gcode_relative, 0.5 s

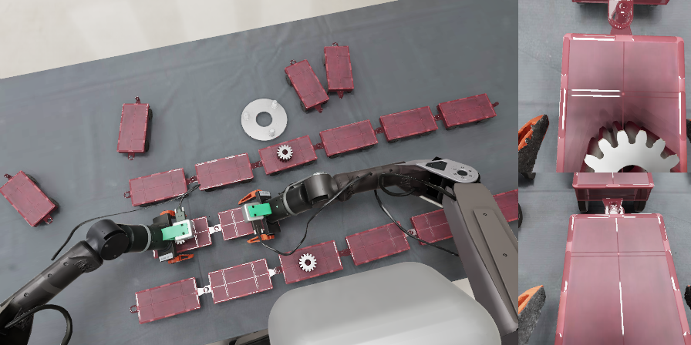R 350 74 42, 1 77 -64, 100 -2 -1, 98. L 356 246 35, -1 -50 -86, -100 2 0, 98. Camera 214 82 923, 28 -8 -96, -26 -97 0

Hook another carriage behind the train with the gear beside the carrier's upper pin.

T1 G91 G1 X43.3 Y-42.8 Z49.6 A0.7 B0.2 C-12.0 S89.7
T2 G91 G1 X0.8 Y-75.9 Z32.5 A0.0 B0.2 C0.1 S98.8
